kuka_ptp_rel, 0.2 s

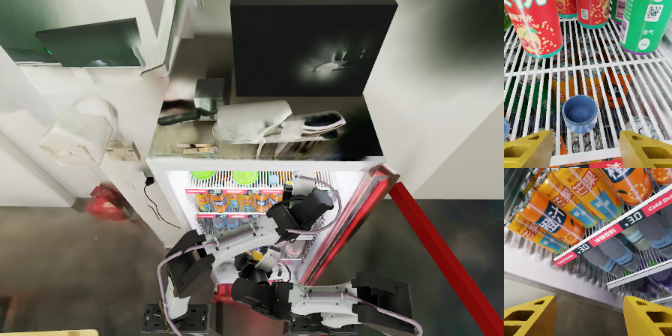R joints 80 68 21 4 56 82, 178 -1 573, 89 26 -39, -6 -76 -64, 45. L joints -62 111 93 -20 -48 -29, 354 -160 701, 91 -11 -40, -13 -99 0, 44. Camera -99 -22 1448, 57 1 -82, 1 -100 -1

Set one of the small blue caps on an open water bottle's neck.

R: GRIP(43.8)
L: PTP_REL {A1 0.73, A2 0.94, A3 0.58, A4 0.83, A5 0.64, A6 0.68}
L: GRIP(43.3)
